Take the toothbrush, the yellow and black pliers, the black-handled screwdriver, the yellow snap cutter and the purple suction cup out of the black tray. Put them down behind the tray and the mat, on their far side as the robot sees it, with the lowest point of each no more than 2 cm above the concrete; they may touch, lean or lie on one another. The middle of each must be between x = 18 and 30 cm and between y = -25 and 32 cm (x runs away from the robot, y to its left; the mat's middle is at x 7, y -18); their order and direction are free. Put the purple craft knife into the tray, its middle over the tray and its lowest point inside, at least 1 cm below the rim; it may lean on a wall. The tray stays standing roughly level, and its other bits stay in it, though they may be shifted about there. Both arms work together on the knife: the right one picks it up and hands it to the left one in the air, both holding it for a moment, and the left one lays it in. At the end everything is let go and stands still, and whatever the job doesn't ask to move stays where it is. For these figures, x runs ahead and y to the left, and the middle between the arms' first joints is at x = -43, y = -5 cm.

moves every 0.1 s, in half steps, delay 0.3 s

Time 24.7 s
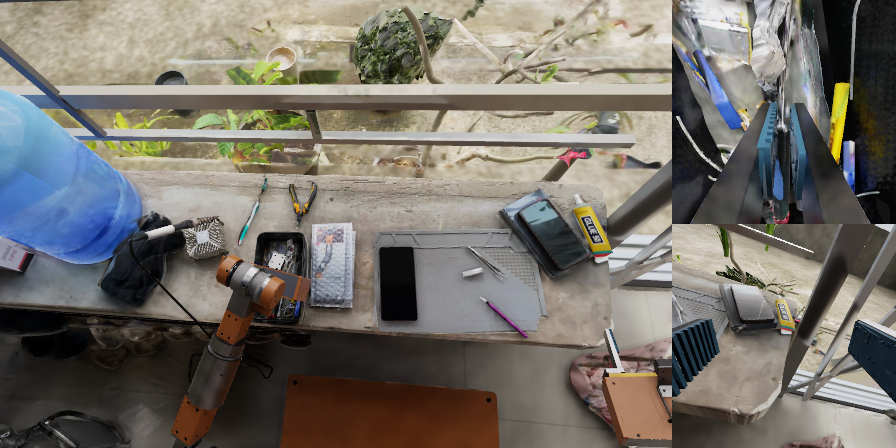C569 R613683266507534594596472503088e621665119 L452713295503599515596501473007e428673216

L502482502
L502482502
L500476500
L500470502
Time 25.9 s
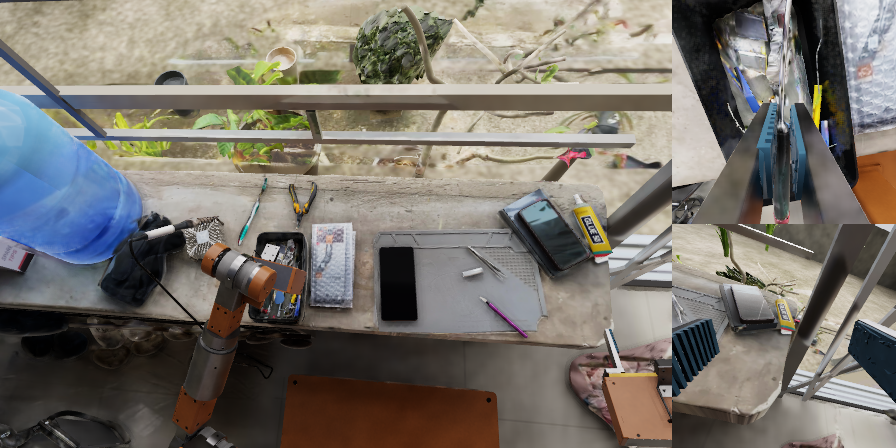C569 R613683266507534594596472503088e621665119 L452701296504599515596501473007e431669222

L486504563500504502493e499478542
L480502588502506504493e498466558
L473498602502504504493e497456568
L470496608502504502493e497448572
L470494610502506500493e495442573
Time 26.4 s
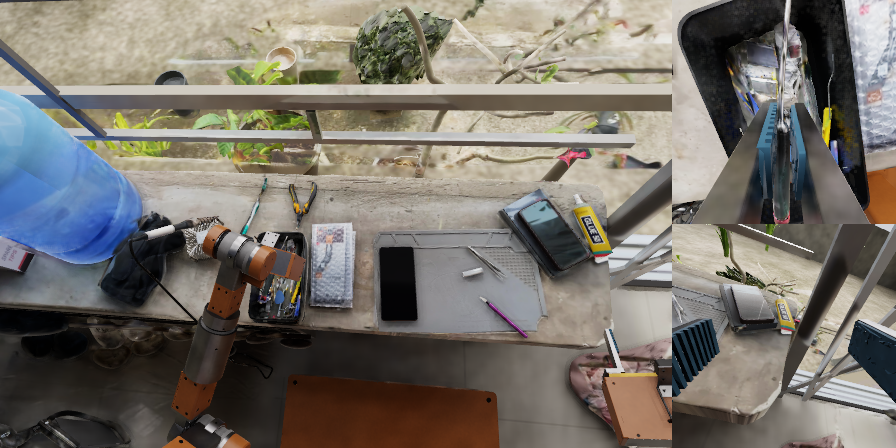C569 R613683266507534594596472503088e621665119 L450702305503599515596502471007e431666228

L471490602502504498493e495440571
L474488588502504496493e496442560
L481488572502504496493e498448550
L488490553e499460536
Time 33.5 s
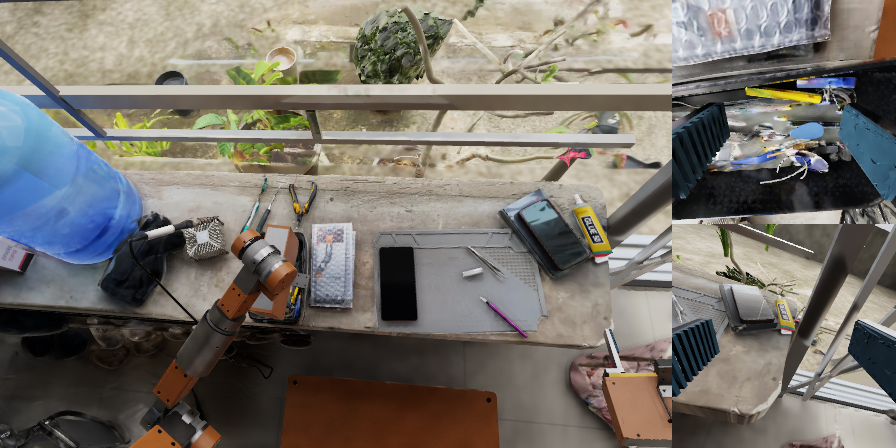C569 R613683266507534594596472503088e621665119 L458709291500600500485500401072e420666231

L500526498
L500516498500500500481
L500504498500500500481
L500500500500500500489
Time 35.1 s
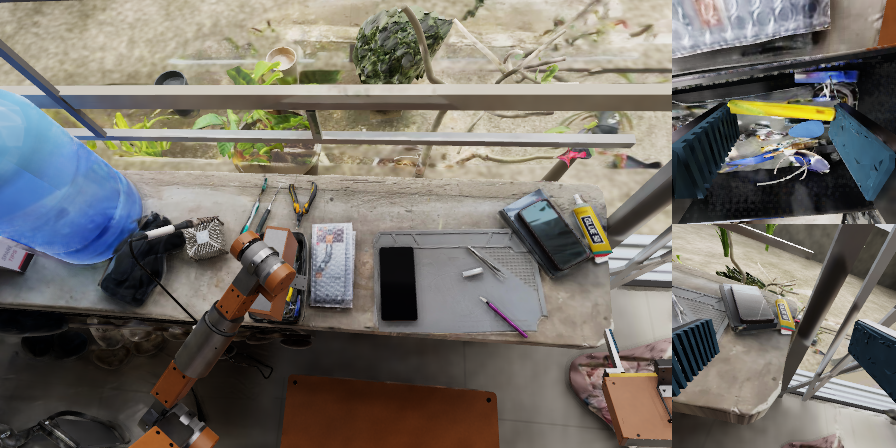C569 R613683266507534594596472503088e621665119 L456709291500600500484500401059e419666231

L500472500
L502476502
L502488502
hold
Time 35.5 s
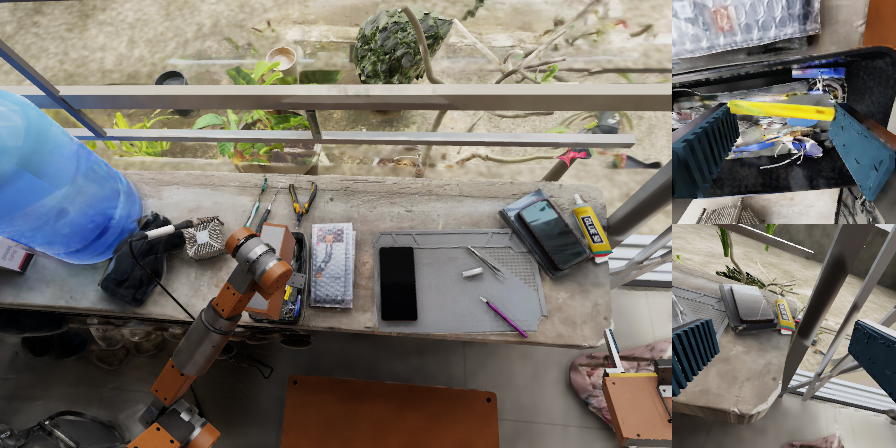C569 R613683266507534594596472503088e621665119 L456704291500600500484499401059e419665232

hold
hold
L499500510e500496504
L496502534502498500500e503488518
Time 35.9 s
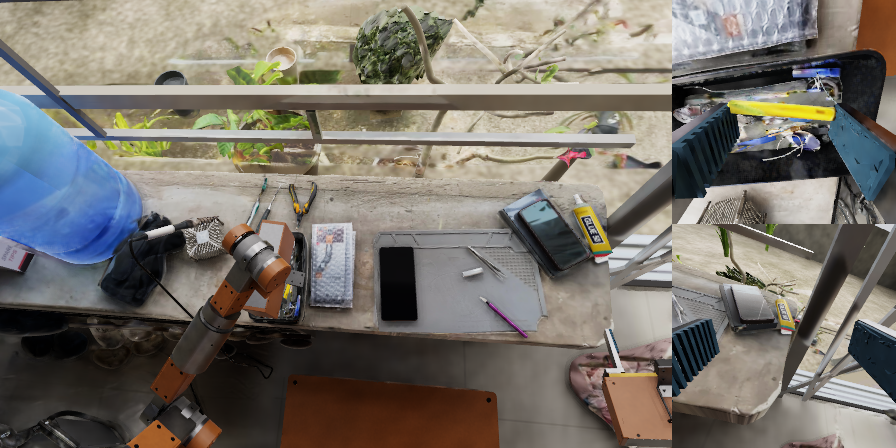C569 R613683266507534594596472503088e621665119 L456701291500600500484500401059e420664233

L495504565504498502500e506476532
L490502589504496502500e509464545
L486500607506496500500e512454555
L480498616506496500500e512446559
L478496612506496500500e514442559
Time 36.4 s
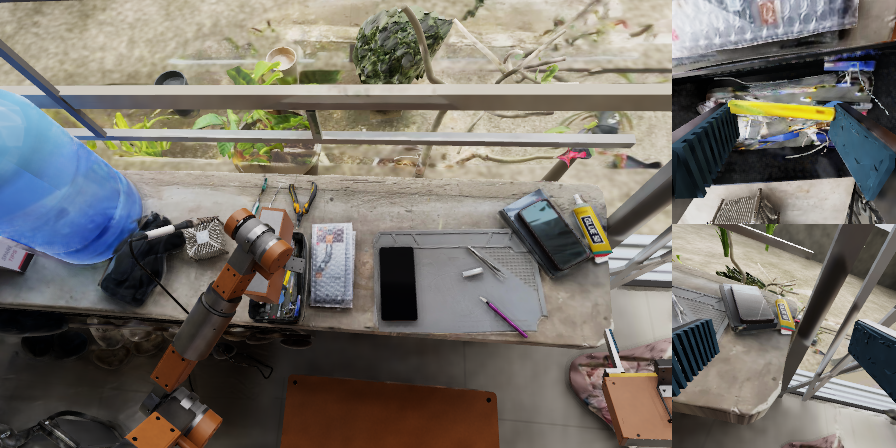C569 R613683266507534594596472503088e621665119 L456702300499600501486501401059e421661238

L477492604506496500500e512440555
L478492590504496500500e511442549
L479492574504498498500e511448541
L486492553e508460530
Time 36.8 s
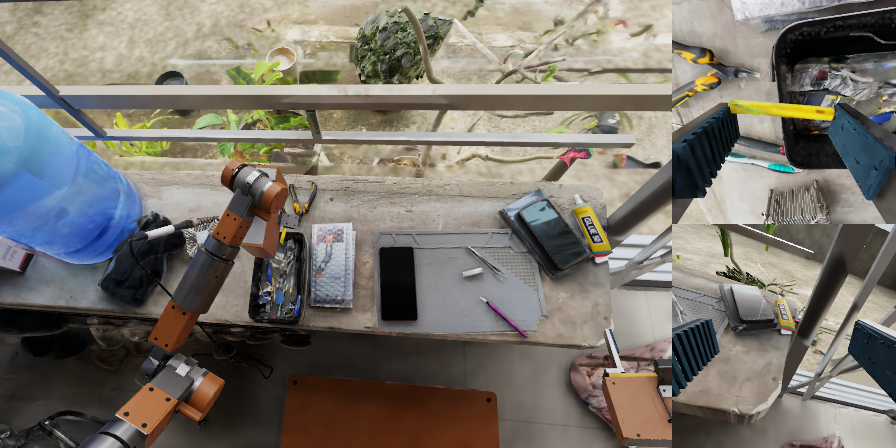C569 R613683266507534594596472503088e621665119 L451703324500600506488506401059e423650249

L492494531e505476518
L497496512e502490506
hold
hold
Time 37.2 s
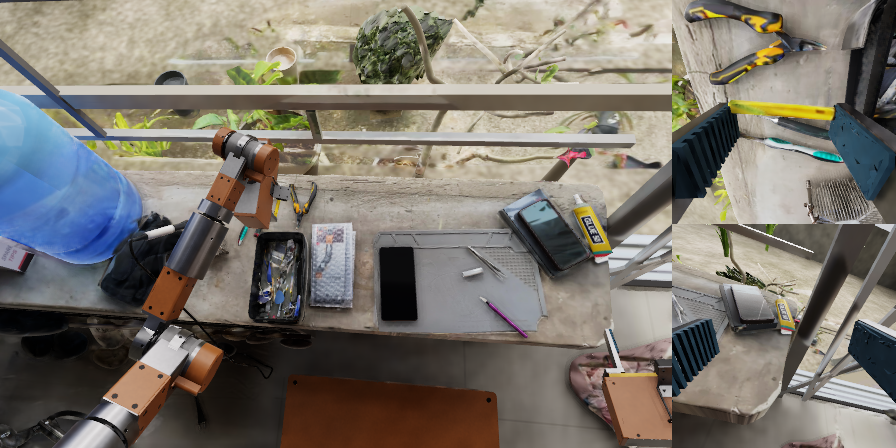C569 R613683266507534594596472503088e621665119 L448702337501600508490508401059e425641257

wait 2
L500512500
L500524500
L500528500
L500528498
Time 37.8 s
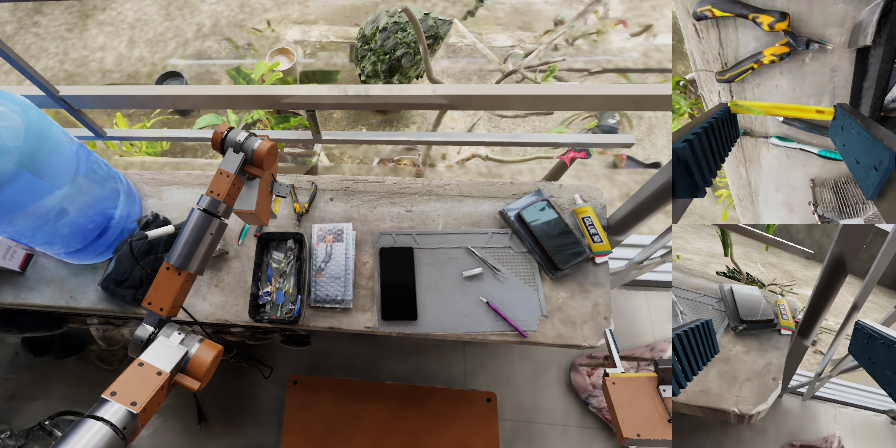C569 R613683266507534594596472503088e621665119 L447702338501600508490508401059e426640258

L500522498
L500522500
L500526500
L500528498
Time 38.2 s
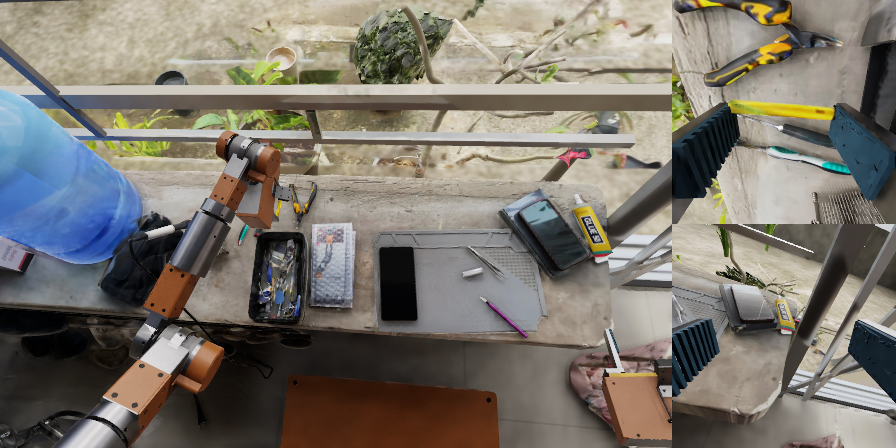C569 R613683266507534594596472503088e621665119 L447707338501600508490508401059e426640257

L500530498
L500522500
L500516500
L500514500
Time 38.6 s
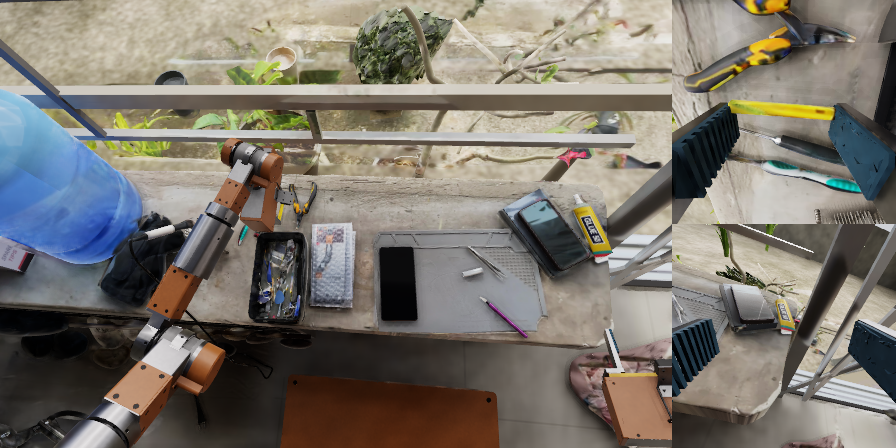C569 R613683266507534594596472503088e621665119 L447713338501600508490508401059e426641257

L500508498502500500514
L500502500502500500511
L500500500500500500505
hold
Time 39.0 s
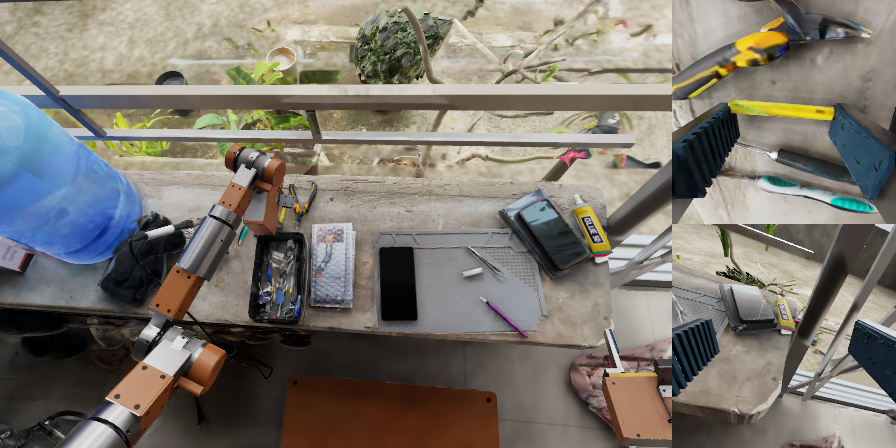C569 R613683266507534594596472503088e621665119 L448716338501600508490508401062e426641257

hold
hold
L500488500
L500476500
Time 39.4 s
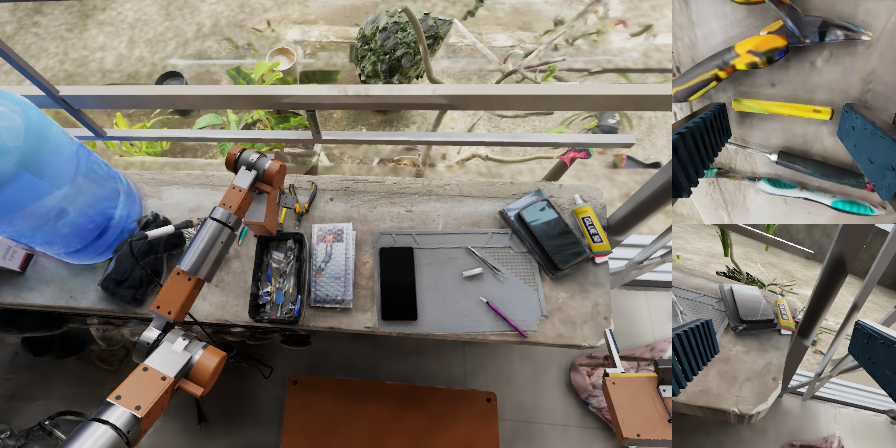C569 R613683266507534594596472503088e621665119 L448716338501600509490509401070e426642256

L500472502
L500472502
L500472500496504500480
L500470500494508502480
L498468502494510502488
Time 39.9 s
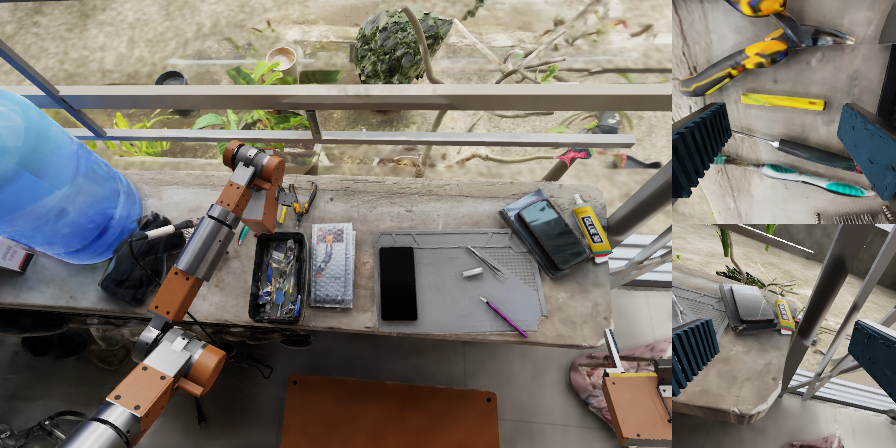C569 R613683266507534594596472503088e621665119 L448712338501600508489508401070e426641257

L500470502492510501500
L500470502492508501500
L500470502494508500500
L500482502496506500500
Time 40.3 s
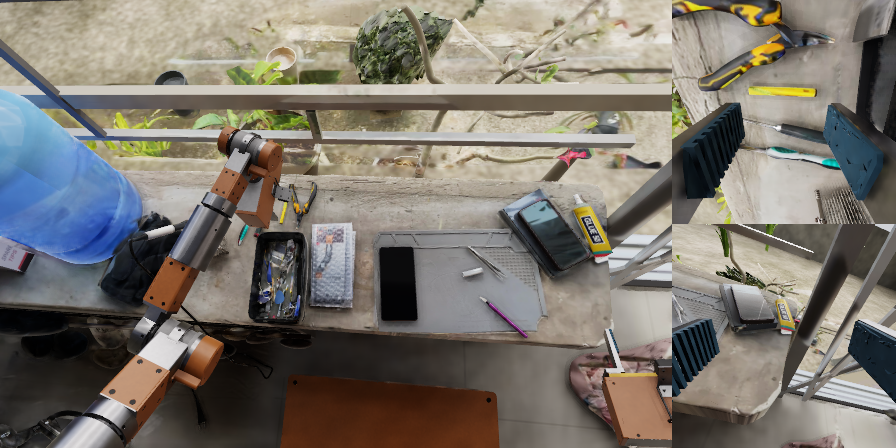C569 R613683266507534594596472503088e621665119 L447706338500600504484504401052e426637260

L500494502
hold
hold
hold
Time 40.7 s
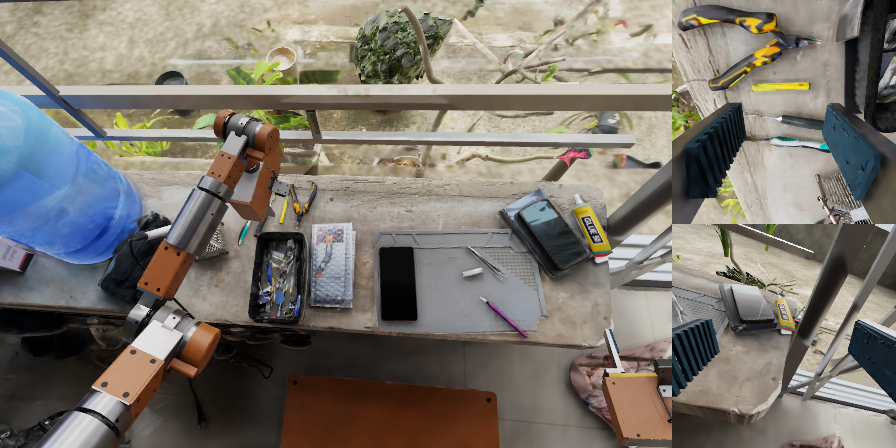C569 R613683266507534594596472503088e621665119 L447701338500600500479500402051e427632263

L500500498e500506498
L499500492e495514492
L499498486502498500500e487524487
L498500474e483536481
L495502464500496500500e478542475
L497502456e476548470
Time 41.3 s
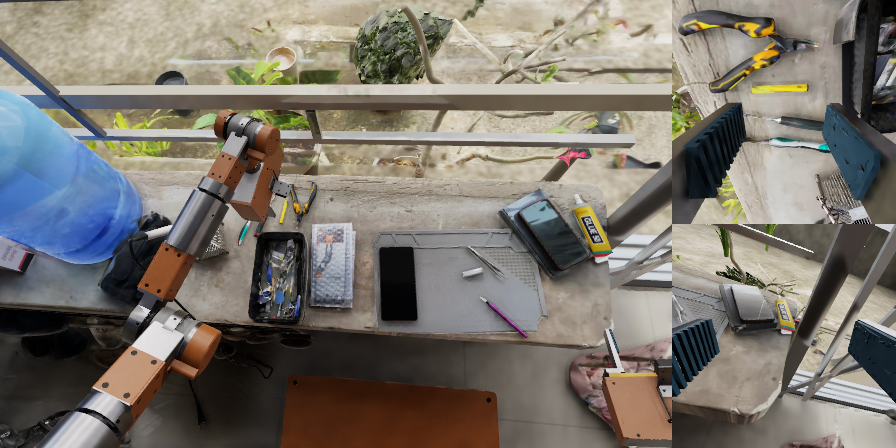C569 R613683266507534594596472503088e621665119 L448701337500600500479500402050e426634261

L496502446502498502500e471552464
L495502434e467556458
L495502424e467556454
L496500418e469552452
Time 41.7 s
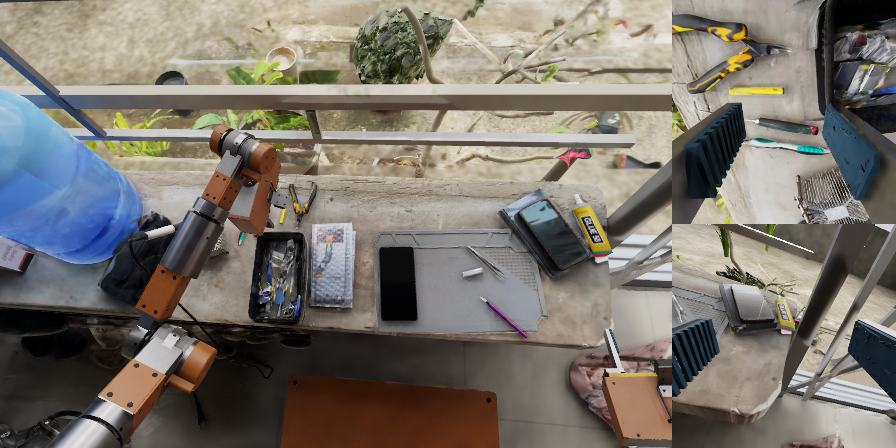C569 R613683266507534594596472503088e621665119 L447700330500600501481501402050e422642256

L496498412e468550450
L496498408e468546450
L494498410498502500500e471542452
L492498414e473536454
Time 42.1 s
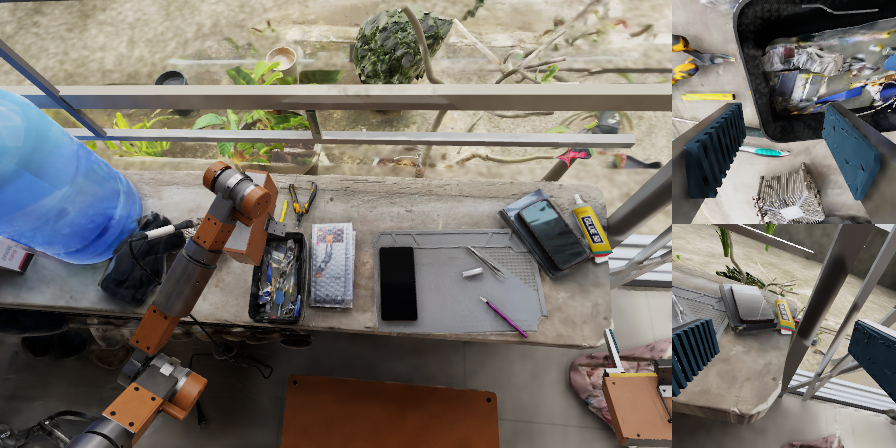C569 R613683266507534594596472503088e621665119 L447699313500600502482502402050e415653247

L493496422498502500500e475530458
L493496434498504500500e480524465
L493498452e486518473
L494500472e491512483
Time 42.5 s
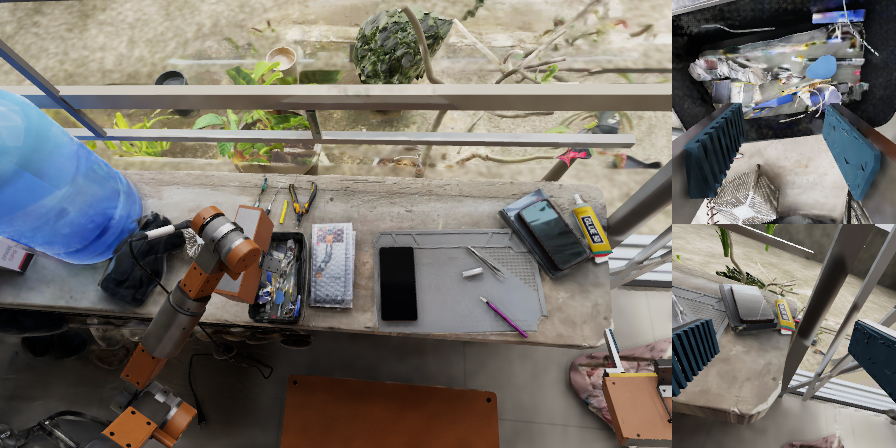C569 R613683266507534594596472503088e621665119 L446698295500600501481501402050e409661238

L497500488e495504492
hold
hold
hold
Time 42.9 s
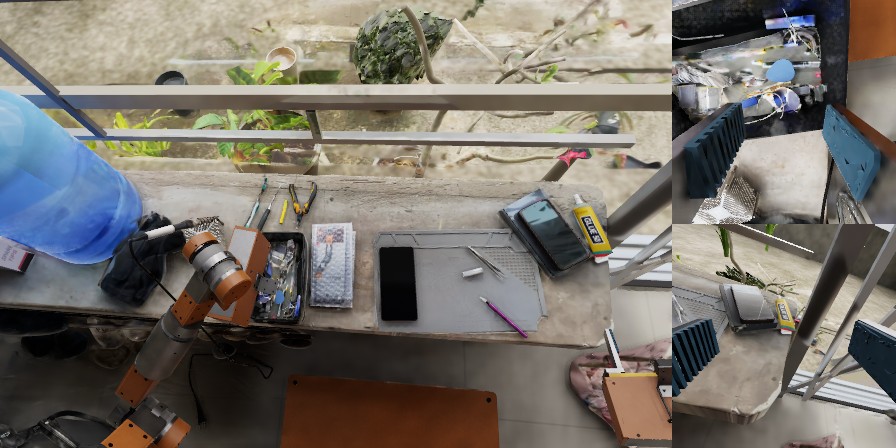C569 R613683266507534594596472503088e621665119 L445698287500600500479500402050e407665233

hold
L500512498500500500494
L500524498500500500494
L500530496
L500528498
L498528498
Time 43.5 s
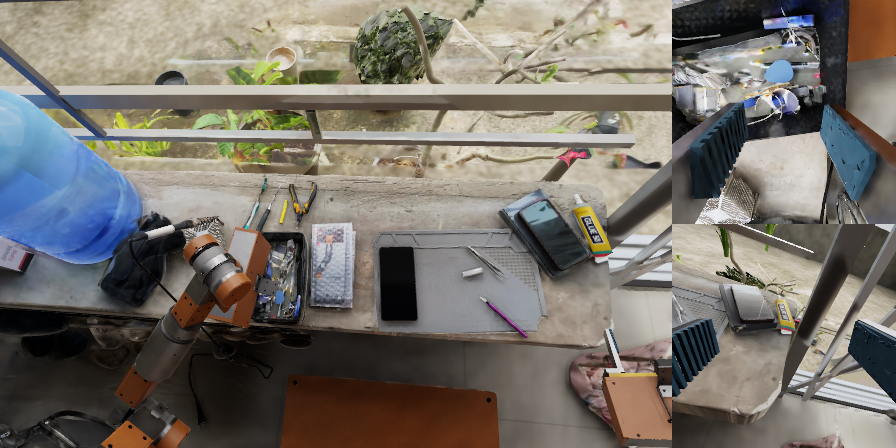C569 R613683266507534594596472503088e621665119 L445700286500600500480500402046e406665232

L498528496
L498520496
L498520498
L498526500
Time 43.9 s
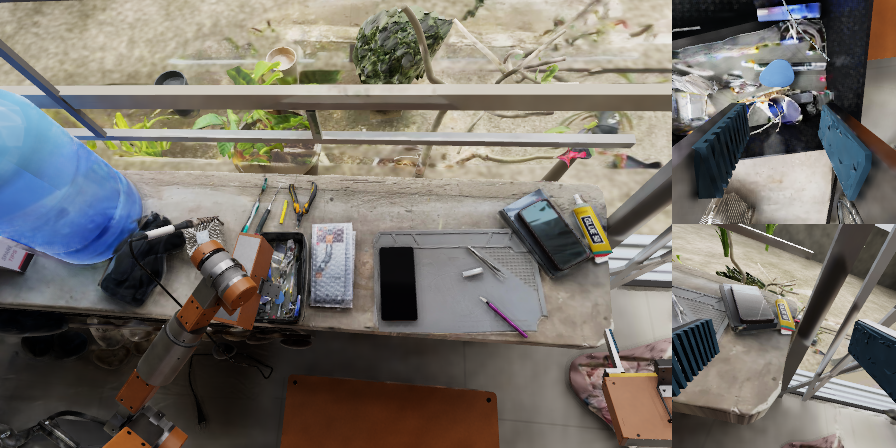C569 R613683266507534594596472503088e621665119 L445706286500600500480500402045e405667229

L496530498
L496524498
L498522498
L498524500
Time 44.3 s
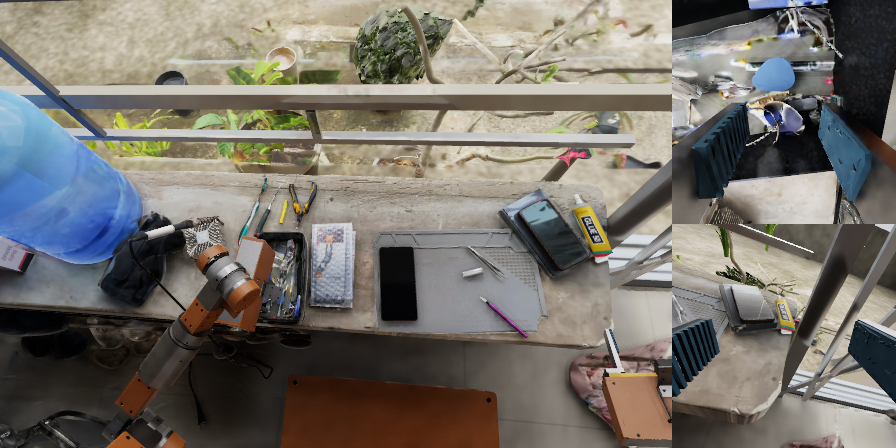C569 R613683266507534594596472503088e621665119 L444710286500600500480500402045e404668227

L498516500500500500474
L500504498500500500474
L500500500500500500484
L500500500500500500495
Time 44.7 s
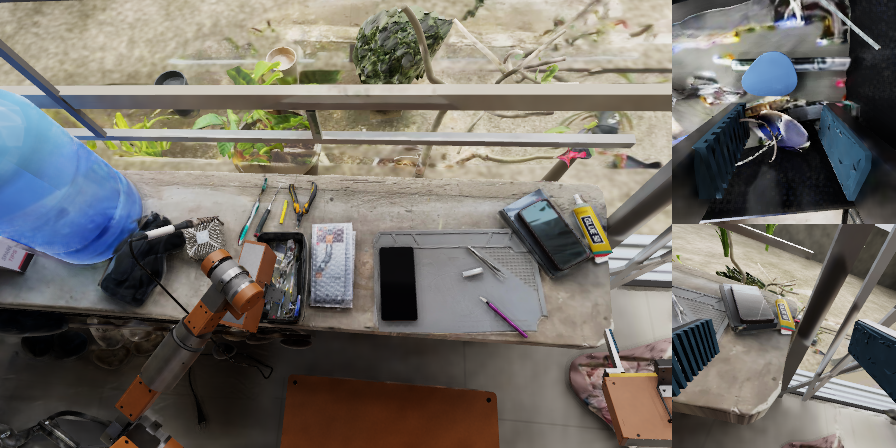C569 R613683266507534594596472503088e621665119 L444715286500600500480500402036e403668226

hold
hold
hold
L500488500500500500506
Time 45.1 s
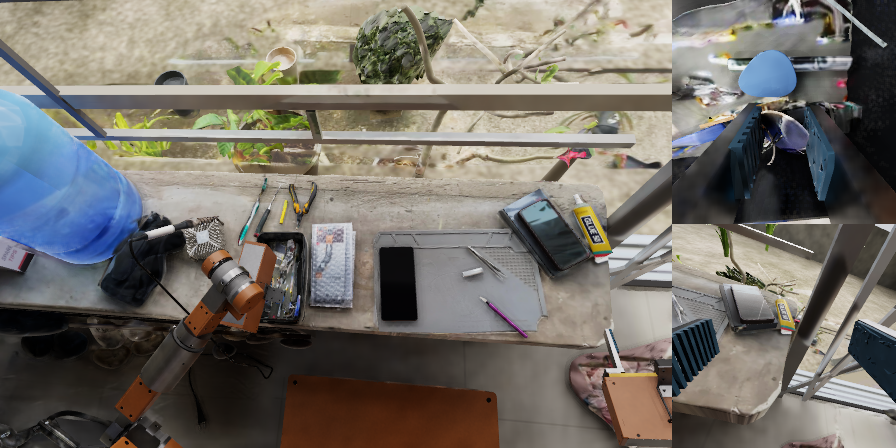C569 R613683266507534594596472503088e621665119 L444715286500600500480500402024e403668226

L500476502
L500472504
L500472504
L500470504
L502482504
L502482502
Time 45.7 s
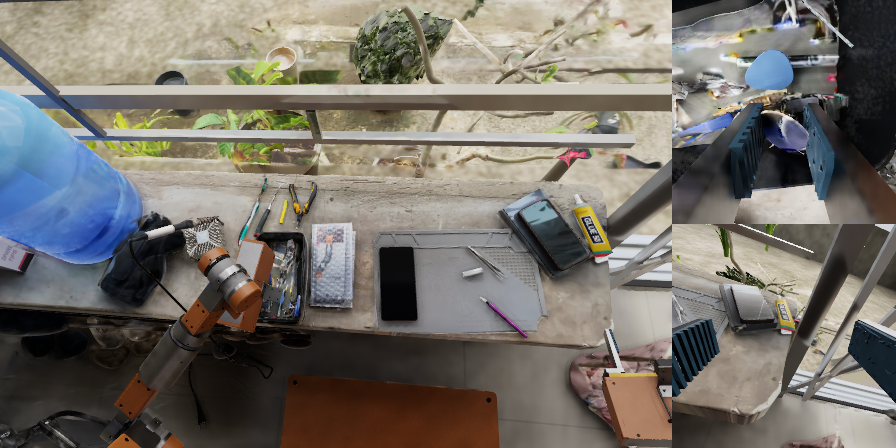C569 R613683266507534594596472503088e621665119 L444711286499600500479500402024e404668227

L500476500
L500472502
L500472502
L500470502
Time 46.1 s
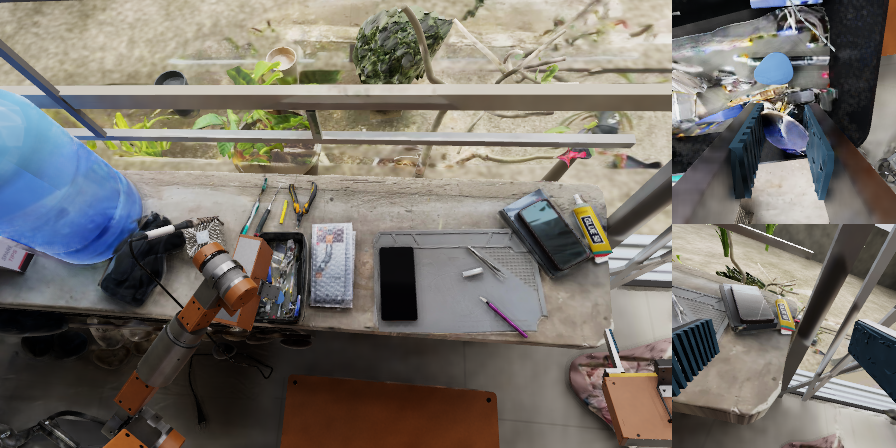C569 R613683266507534594596472503088e621665119 L444706286499600500479500402024e404667229

L500474502
L502486502
L502496500
hold
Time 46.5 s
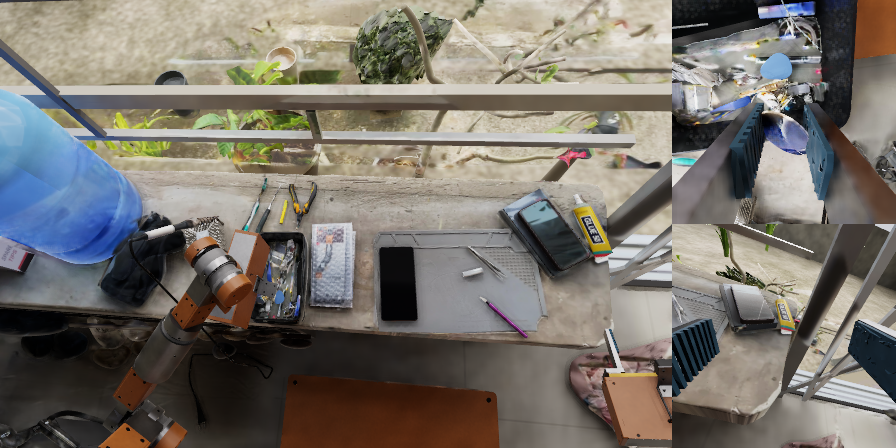C569 R613683266507534594596472503088e621665119 L444700286499600500479500402023e405665231

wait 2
L502500506500496498500e502498502
L512502527502486498500e513496509
L524504552506470496500e527490518
L535502574507458491500e540486525
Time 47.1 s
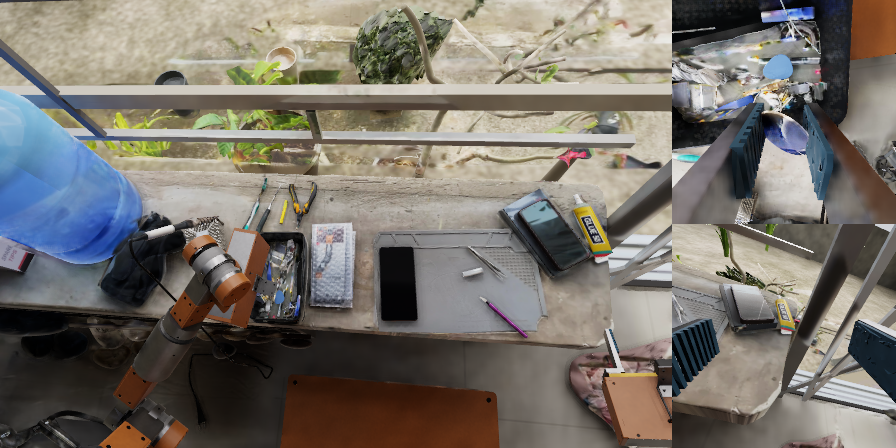C569 R613683266507534594596472503088e621665119 L444699287500600500480500402023e406665232

L543502591507448489500e550478533
L549502603509440489500e559472538
L554502606509436487500e565468538
L557502604507436487500e569462539
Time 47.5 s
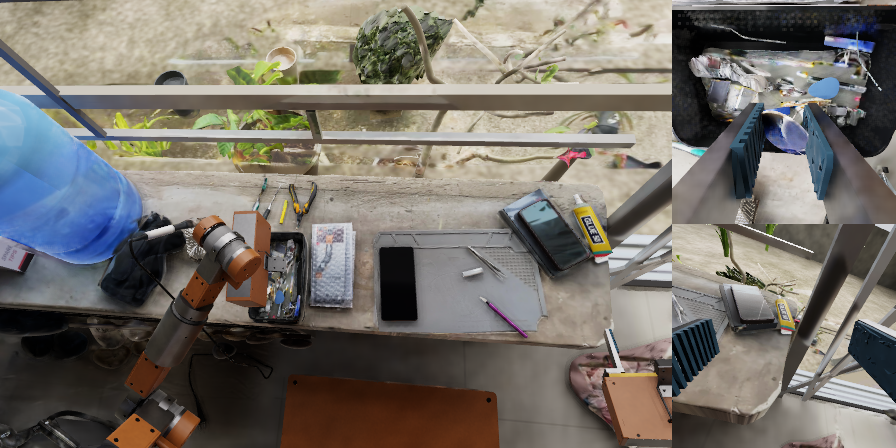C569 R613683266507534594596472503088e621665119 L450700299504600505505504400023e412662236

L559502598505438486500e571456537
L562500590505442486500e569454533
L561502576503446488500e566454529
L562500562503454488500e562456524
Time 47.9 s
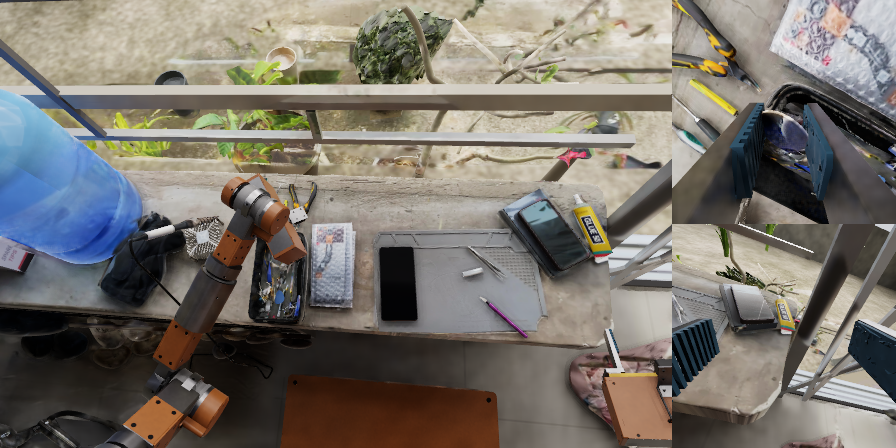C569 R613683266507534594596472503088e621665119 L461701322508599514552508415023e426655244

L560500550503462488500e553460518
L551500537501470490500e543464515
L538500523500478494500e533472512
L523500512500488496500e519484507
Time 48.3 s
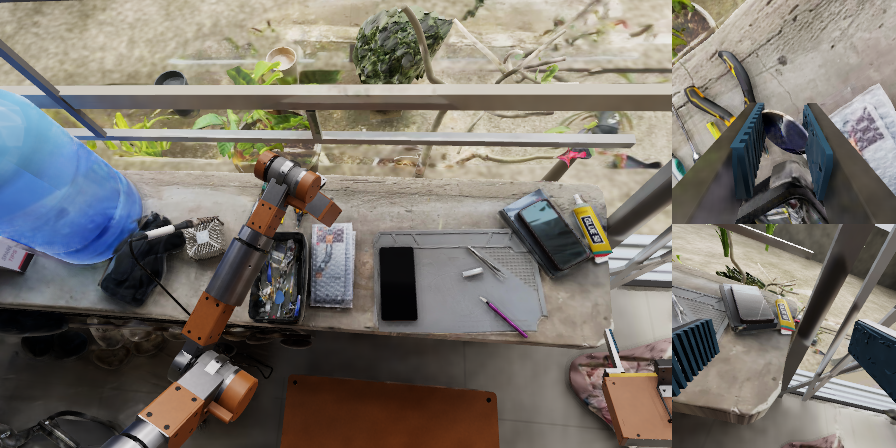C569 R613683266507534594596472503088e621665119 L474702339511597521583503444023e439646250

L510500503e506494502
hold
hold
hold
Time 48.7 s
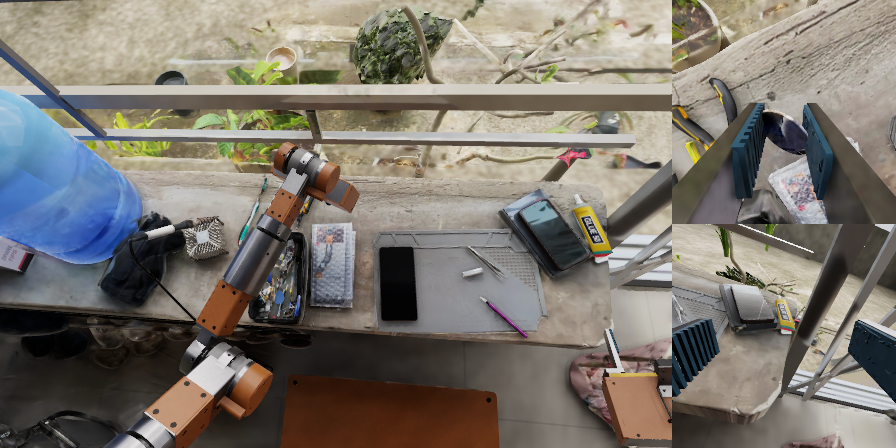C569 R613683266507534594596472503088e621665119 L480702342512597523588500453023e445641252

hold
L500510500
L500524500
L500530500
L498528500
L498528498
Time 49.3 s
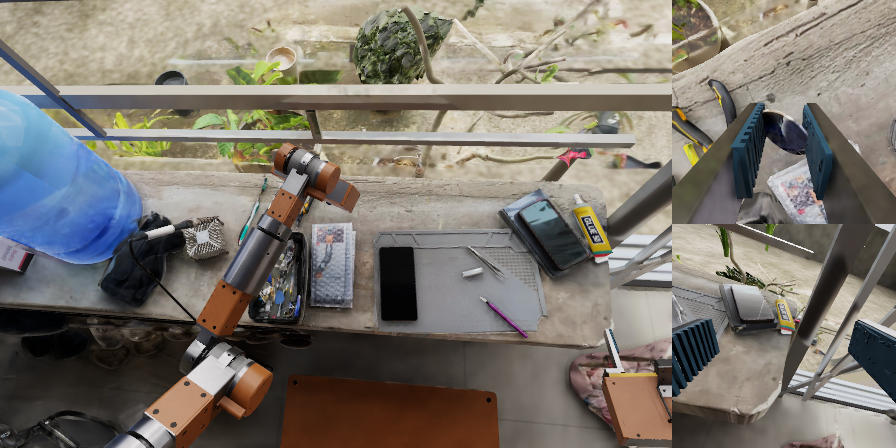C569 R613683266507534594596472503088e621665119 L480704342512597523588500453023e445642252

L500528498
L500528498
L500526500
L500518500
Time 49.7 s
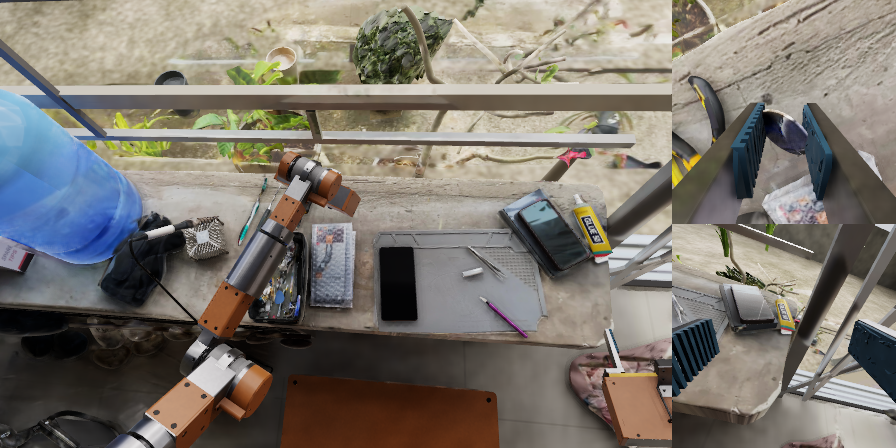C569 R613683266507534594596472503088e621665119 L480710342512597523588500453023e444642251

L498512500
L500512500
L500508500500500500519
L500502500500500500519
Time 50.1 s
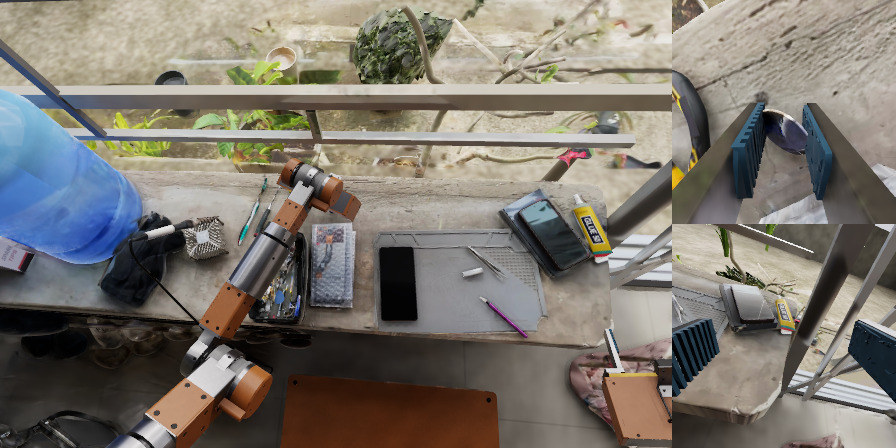C569 R613683266507534594596472503088e621665119 L480714342512597523588500453023e444643251

L498500500500500500512
hold
hold
hold
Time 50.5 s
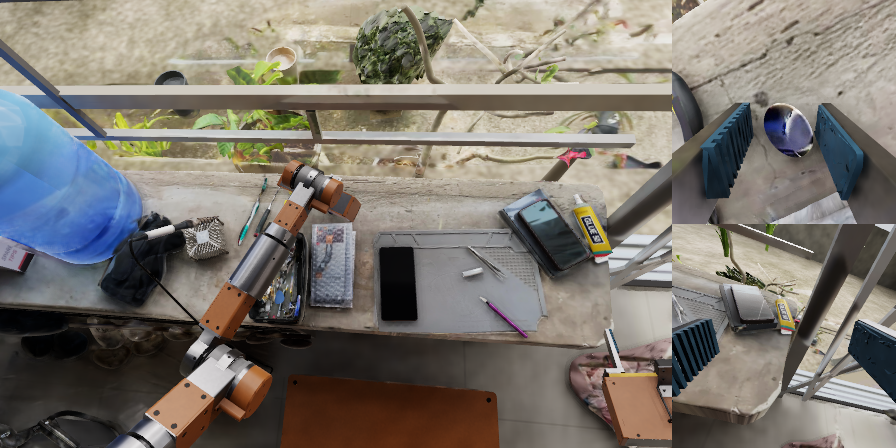C569 R613683266507534594596472503088e621665119 L480716342512597523588500453041e444643251

L500488500
L500476500
L500472500
L502472500
L502472500493490490494
L502470500484482479494
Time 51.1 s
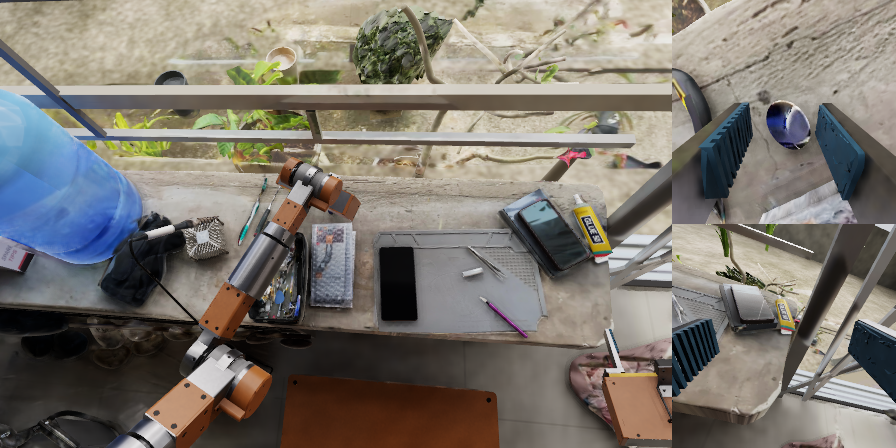C569 R613683266507534594596472503088e621665119 L480712342512597522588500453041e444642251

L500480504491490487500
L496492504
hold
hold
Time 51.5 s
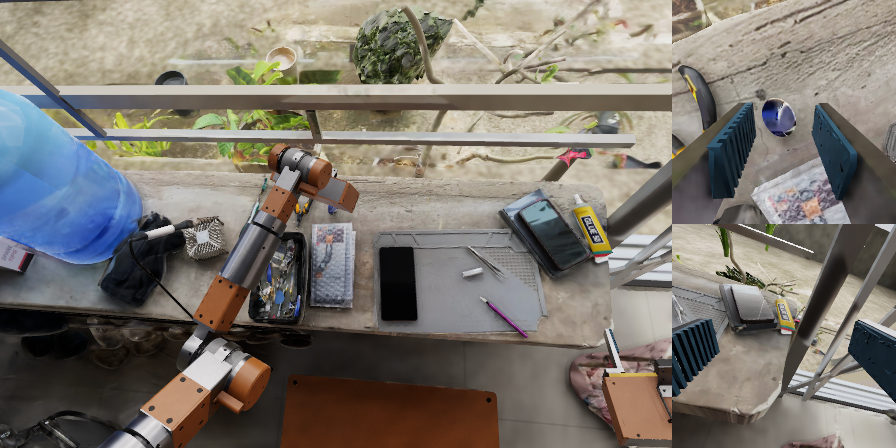C569 R613683266507534594596472503088e621665119 L480707342519597518591490459037e444640253

hold
L504494496498496496500e498502498
L513480483493488488500e494512494
L522458468489480481500e489522487
L527442450486476475500e484532479
L527428434482476471500e482540473
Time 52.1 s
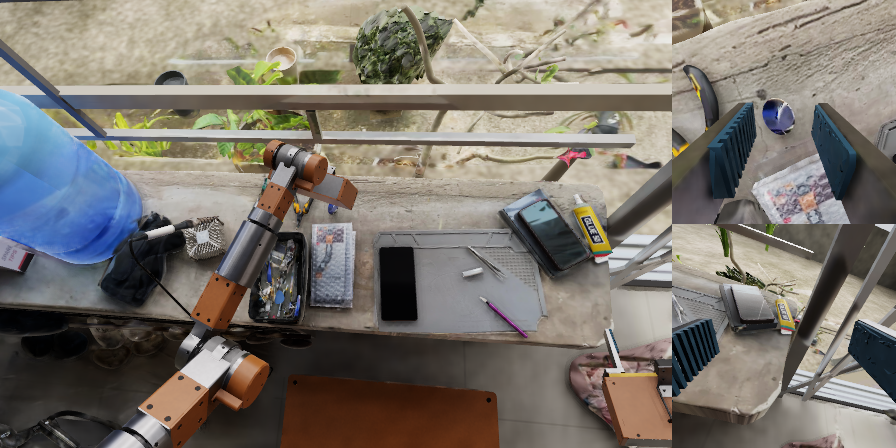C569 R613683266507534594596472503088e621665119 L481705341521596517592486463036e443640253

L523424422480478469500e480538473
L516424419482482473500e480538471
L508436419484488479500e482534473
L501450432487494485500e486524479
